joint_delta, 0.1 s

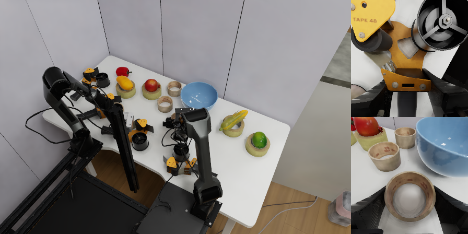R joints 48 123 -48 26 -39 -11, 355 0 41, 72 41 -55, 49 -87 -1, 83. L joints -26 80 -15 -27 18 60, 153 198 42, 13 -23 -96, -88 -48 0, 54. Camera -435 -399 1144, 56 30 -77, 48 -88 1

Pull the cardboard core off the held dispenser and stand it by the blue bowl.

R498520499477474511482 L497513507506496497476
